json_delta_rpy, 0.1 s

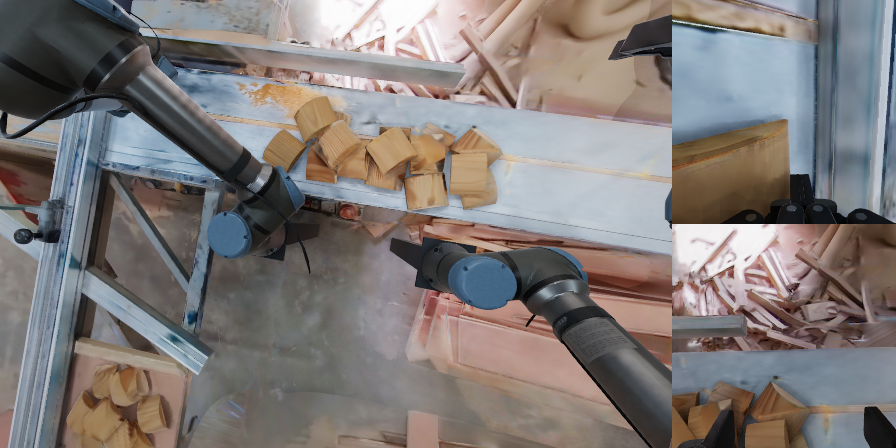R 377 -358 508, 45 1 -89, 0 -100 -1, 88. L 484 887 131, 0 70 -72, -1 72 70, 0. Camera 75 -2 857, 0 9 -100, 17 -98 -9

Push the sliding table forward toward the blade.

{"left": {"position": {"x": -1.7, "y": -1.4, "z": 0.0}, "grip": 0.01}}
